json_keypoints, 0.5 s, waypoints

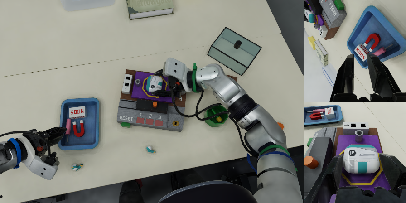R 379 -36 71, 32 80 -52, 93 -37 1, 54. L 288 244 93, 37 -60 -71, -30 64 -71, 17. Camera 104 41 686, 34 -8 -94, -23 -97 0
{"right": {"points": [340.9, -131.5, 132.5, 345.0, -22.5, 70.3, 413.4, -49.5, 71.0]}, "left": {"points": [243.1, 315.7, 177.4, 282.4, 255.4, 79.6, 293.6, 231.6, 105.9]}}

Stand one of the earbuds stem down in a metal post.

{"right": {"points": [339.7, -132.9, 132.3, 336.7, -21.1, 70.1, 419.5, -53.9, 70.9]}, "left": {"points": [242.7, 316.2, 175.9, 281.2, 261.9, 72.3, 298.0, 226.8, 111.8]}}
